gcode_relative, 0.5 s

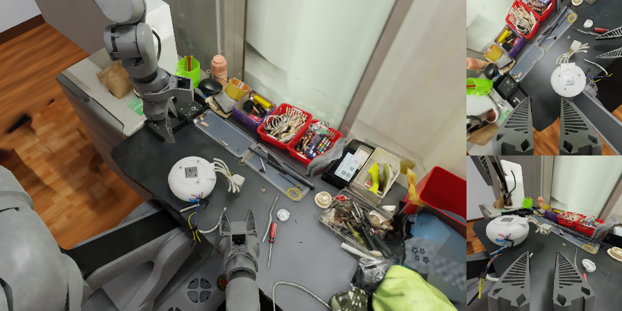R 387 -214 65, 61 62 -49, 73 -69 5, 67. L 404 69 220, 16 5 -99, -71 -69 -15, 74. Camera 93 -467 955, 41 38 -83, 69 -72 1

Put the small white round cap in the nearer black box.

T1 G91 G1 X36.0 Y-45.8 Z-4.5 A-3.2 B4.1 C-6.2 S55.0
T2 G91 G1 X-8.0 Y49.5 Z32.8 A1.3 B-1.3 C0.3 S75.7
